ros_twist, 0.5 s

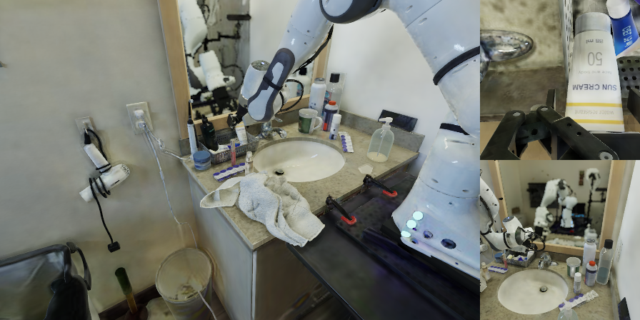R 742 76 77, 50 -6 -86, 11 99 -1, 75. Camera -99 616 512, 72 -46 -52, -55 -84 -1

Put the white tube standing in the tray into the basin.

twist: {linear: {x: 0.001, y: 0.000, z: 0.001}, angular: {x: 0.00, y: 0.01, z: 0.01}}
gripper: {position: 0.030}
